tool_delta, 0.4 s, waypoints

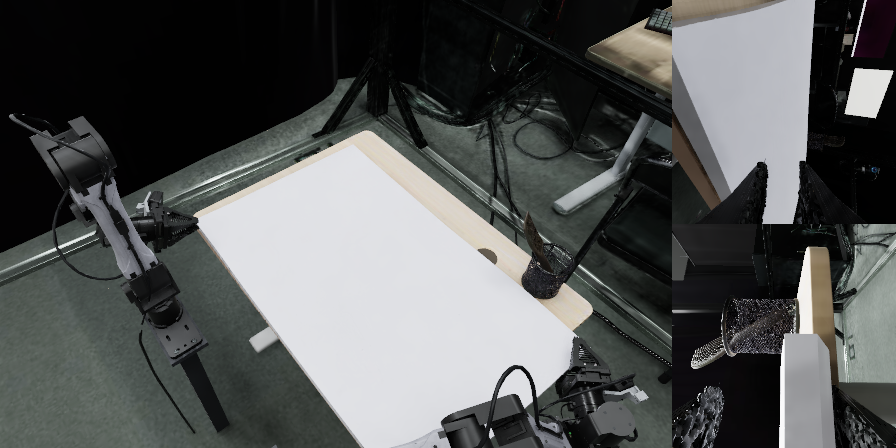R 484 927 469, 7 -1 100, 1 100 0, 61. L -330 864 755, 87 29 40, 26 -96 13, 21. Camera 953, 0 75 66, 100 0 0

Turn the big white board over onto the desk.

R504510502499503502499 L500499500501500500499
